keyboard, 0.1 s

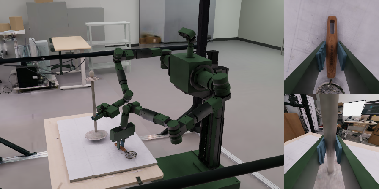R -307 796 1733, -68 19 -70, -72 0 70, 18. L -136 930 1610, -16 97 20, 77 -1 63, 23. Base. Camera 948, 0 34 94, 100 0 0

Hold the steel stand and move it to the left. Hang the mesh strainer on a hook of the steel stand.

R> s1 x18 L> d1 r8 s2 x23
